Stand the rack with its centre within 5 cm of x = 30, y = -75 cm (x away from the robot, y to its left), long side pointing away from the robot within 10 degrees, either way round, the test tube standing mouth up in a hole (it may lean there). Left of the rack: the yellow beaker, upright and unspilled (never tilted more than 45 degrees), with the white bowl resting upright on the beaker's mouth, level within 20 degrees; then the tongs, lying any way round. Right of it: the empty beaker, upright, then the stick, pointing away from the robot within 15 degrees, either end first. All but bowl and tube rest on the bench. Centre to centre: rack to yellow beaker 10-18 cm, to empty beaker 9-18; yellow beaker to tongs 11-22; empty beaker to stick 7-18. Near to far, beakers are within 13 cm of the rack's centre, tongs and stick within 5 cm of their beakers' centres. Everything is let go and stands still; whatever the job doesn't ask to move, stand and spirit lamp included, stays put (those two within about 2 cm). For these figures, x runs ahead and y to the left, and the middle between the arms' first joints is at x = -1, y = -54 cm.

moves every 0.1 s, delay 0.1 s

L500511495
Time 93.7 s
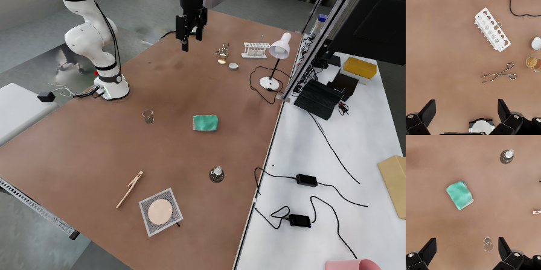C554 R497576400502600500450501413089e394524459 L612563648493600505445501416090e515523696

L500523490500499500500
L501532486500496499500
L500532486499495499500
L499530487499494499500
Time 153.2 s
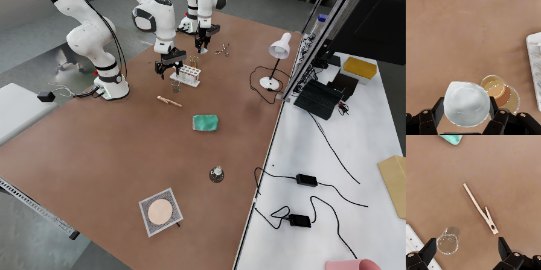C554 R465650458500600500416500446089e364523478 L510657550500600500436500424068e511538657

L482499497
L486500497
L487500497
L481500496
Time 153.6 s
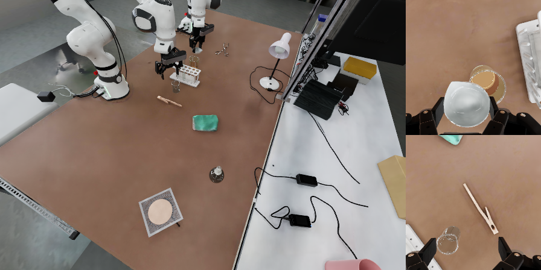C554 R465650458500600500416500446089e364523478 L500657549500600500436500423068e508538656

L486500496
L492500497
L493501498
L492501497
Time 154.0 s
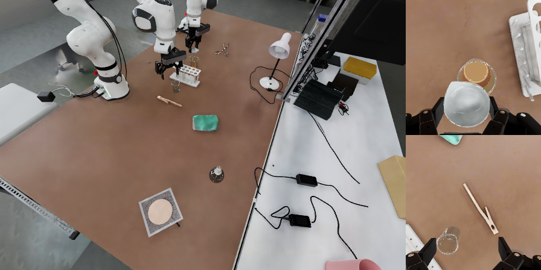C554 R465650458500600500416500446089e364523478 L494657548500600500436500423068e506539656

L493500497
L495501497
L494500498
L494500498
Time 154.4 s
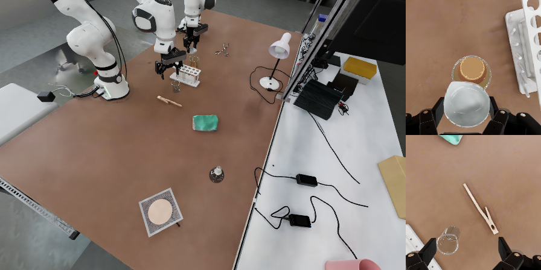C554 R465650458500600500416500446089e364523478 L491657548500600500436500423068e506539655

L497500498
hold
L501501498
hold
hold
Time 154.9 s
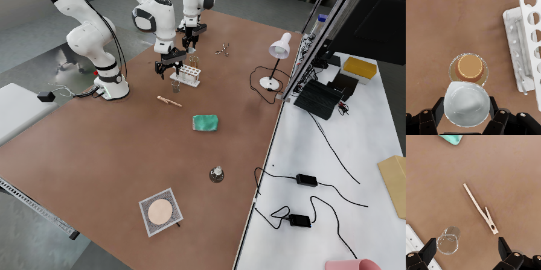C554 R465650458500600500416500446089e364523478 L490657547500600500436500423068e505539655

hold
L505503495
L511506491
L515510488
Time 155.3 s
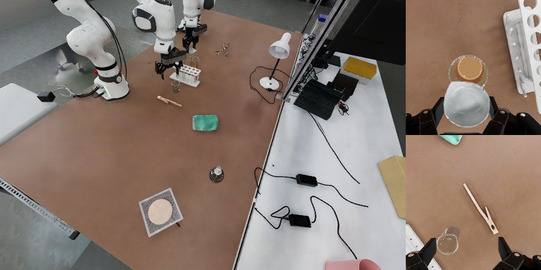C554 R465650458500600500416500446089e364523478 L492657546500600500436500423068e506540654

L513511489
L510508491
L505508495
L502508498
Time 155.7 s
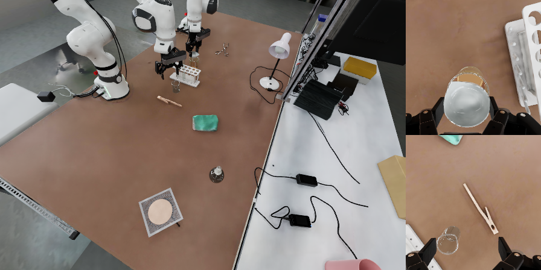C554 R465650458500600500416500446089e364523478 L497662542500600501436501423068e508544650

L500509499
L501508498
L501505499
L500505499
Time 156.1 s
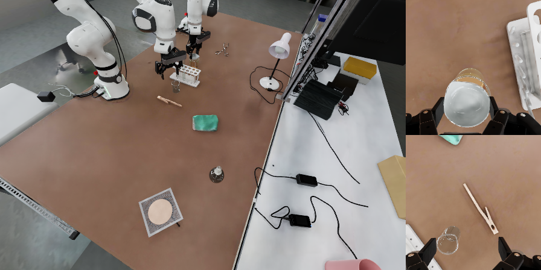C554 R465650458500600500416500446089e364523478 L497665542500600501436501423068e508546649

L500506499
L500507499
L501504499
hold
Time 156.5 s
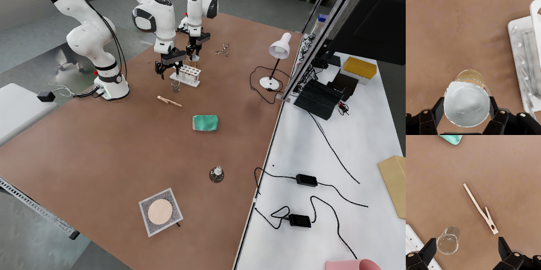C554 R465650458500600500416500446089e364523478 L497667542500600501436501423068e508547648

hold
hold
L500499500500500500522
L500499500500500500522
L500499500500500500522
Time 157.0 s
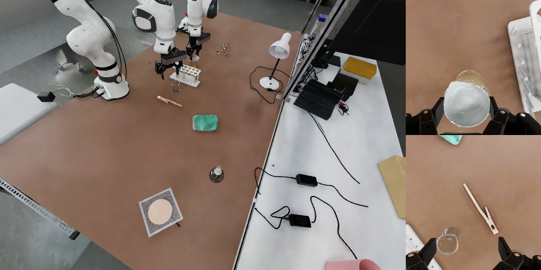C554 R465650458500600500416500446089e364523478 L497667542500600500436500423074e508547648

L500500500500500500515
L500500500500500500506
L499500500
hold
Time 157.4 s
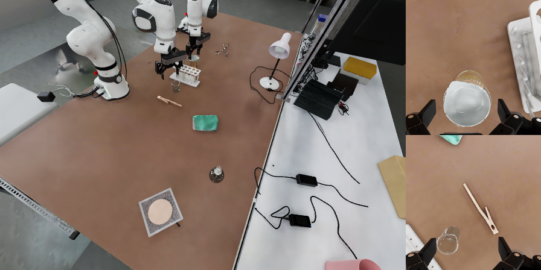C554 R465650458500600500416500446089e364523478 L497667542500600500436500423090e508546648

L501488502
L503476504
L511476516500503500460
L516486525500505501460
L520499530500507501460
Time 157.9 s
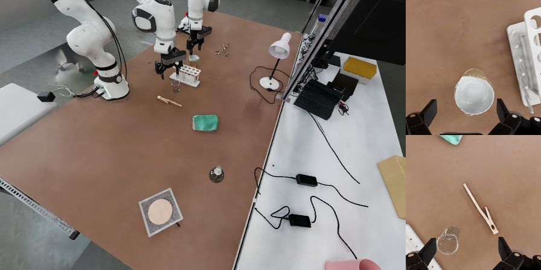C554 R465650458500600500416500446089e364523478 L500659545501600500434501425082e508541653

L519500528500510501465
L517500528500511500475
L518502528499511501484
L519504528499511501494
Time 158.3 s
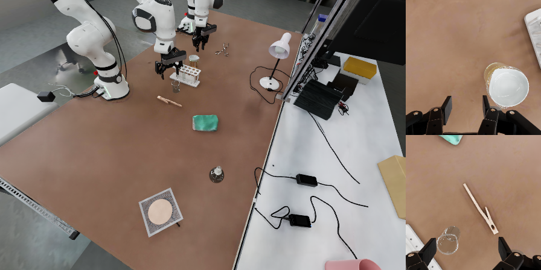C554 R465650458500600500416500446089e364523478 L510659559501600501423501437042e510534663

L519505528500511501500
L518504527500511500500
L517504527500510500500
L518505527499510501500
